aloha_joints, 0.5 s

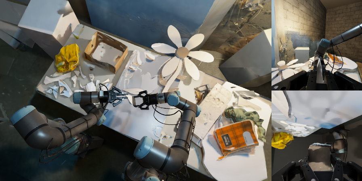R joints 87 -63 93 -54 -35 -157, 452 32 232, -48 85 -23, -87 -49 5, 63. L joints 68 -86 140 -223 -129 -173, 435 88 369, 47 -87 -15, -88 -48 0, 17. Camera 231 -69 1481, 23 10 -97, 42 -91 1
[1.188, -1.500, 2.444, -3.900, -2.256, -3.024, 0.19, 1.519, -1.096, 1.622, -0.939, -0.604, -2.747, 0.72]

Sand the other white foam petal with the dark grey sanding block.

[1.188, -1.500, 2.444, -3.901, -2.256, -3.024, 0.00, 1.555, -1.131, 1.506, -0.623, -0.541, -2.883, 0.27]
